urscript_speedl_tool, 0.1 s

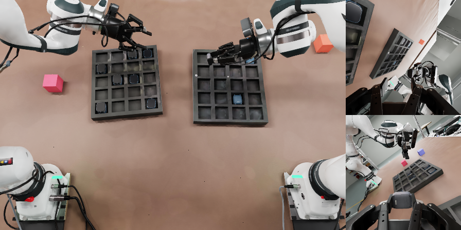R 135 813 530, -94 35 -7, 13 52 84, 45. L -111 802 604, 91 38 -16, 41 -76 51, 57. Camera 1028, -1 94 34, 100 1 0

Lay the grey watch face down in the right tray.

speedl(in_tool([-0.178, -0.042, -0.083, -0.33, -0.99, -0.36]), a=5) # right
rq_move(241) # right
speedl(in_tool([0.079, -0.072, -0.032, 0.83, 0.39, 0.25]), a=5) # left
rq_move(92) # left
